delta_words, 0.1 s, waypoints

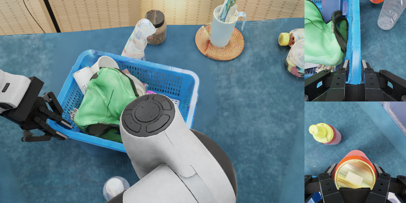R 32 652 117, 11 99 -10, -63 -1 -78, 58. L -224 673 265, 57 81 -15, -27 1 -96, 19. Camera 784, 0 89 46, 100 0 0

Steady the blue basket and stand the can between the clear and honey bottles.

R left 7 down 17 away 4 tipaway 1 close 40 L right 1 ccw 1 close 19
